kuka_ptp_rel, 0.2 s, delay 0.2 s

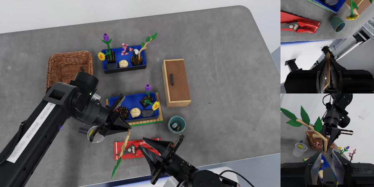R joints 60 60 21 33 13 -35, 209 -18 217, 68 73 -9, 63 -51 59, 23. L joints -25 108 92 -73 53 -51, 265 24 188, -34 -73 -59, 54 -66 52, 7. Camera 161 0 743, 36 -5 -93, -13 -99 0

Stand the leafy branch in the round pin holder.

R: PTP_REL {A1 0.41, A2 6.78, A3 1.20, A4 6.63, A5 1.36, A6 0.18}
R: GRIP(24.4)
L: GRIP(0.0)
